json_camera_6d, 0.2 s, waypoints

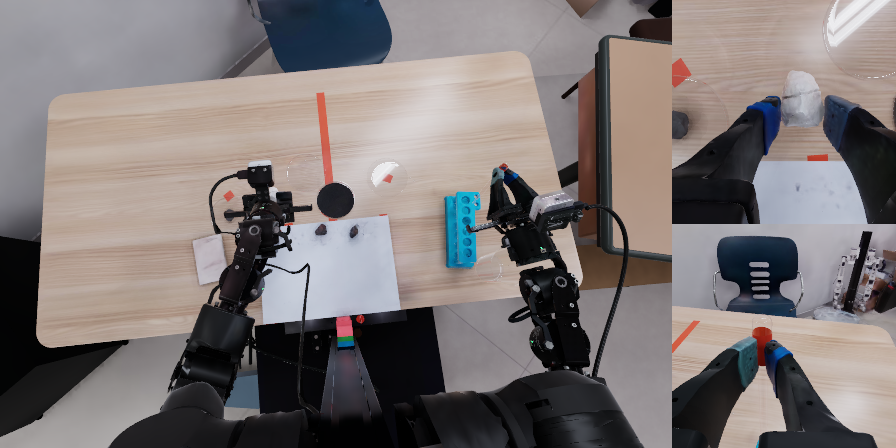R 271 -83 549, -24 -94 25, 97 -23 5, 5. L -132 -55 708, -5 -40 92, 100 -9 2, 27. Camera 752, 0 -19 -98
{"right": {"position": [0.271, -0.083, 0.549], "rotation": [-0.011, -0.252, -0.968, 0.971, -0.232, 0.050], "gripper": 0.005}, "left": {"position": [-0.132, -0.055, 0.708], "rotation": [-0.070, -0.913, -0.402, 0.996, -0.085, 0.020], "gripper": 0.027}}

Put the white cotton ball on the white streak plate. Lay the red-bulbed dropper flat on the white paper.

{"right": {"position": [0.239, -0.066, 0.559], "rotation": [-0.056, -0.444, -0.894, 0.970, -0.237, 0.057], "gripper": 0.000}, "left": {"position": [-0.179, -0.012, 0.695], "rotation": [-0.073, -0.912, -0.404, 0.996, -0.085, 0.013], "gripper": 0.020}}
